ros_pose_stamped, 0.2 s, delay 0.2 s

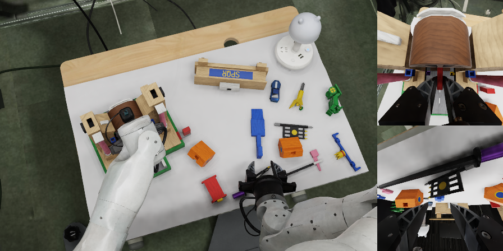R 295 -307 87, 75 -23 -62, 28 96 -1, 47. L 449 13 122, 38 8 -92, 20 -98 0, 10. Camera 83 -37 1230, 31 -8 -95, -26 -96 0
right_pose: {position: {x: 0.2949, y: -0.3073, z: 0.0874}, orientation: {x: 0.127, y: 0.890, z: -0.066, w: 0.433}}
right_gripper: {position: 0.0475}
left_pose: {position: {x: 0.4494, y: 0.0128, z: 0.1219}, orientation: {x: -0.975, y: -0.098, z: -0.198, w: 0.019}}
left_gripper: {position: 0.0100}

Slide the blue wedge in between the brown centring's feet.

right_pose: {position: {x: 0.2952, y: -0.3071, z: 0.0813}, orientation: {x: 0.115, y: 0.889, z: -0.070, w: 0.437}}
right_gripper: {position: 0.0483}
left_gripper: {position: 0.0000}
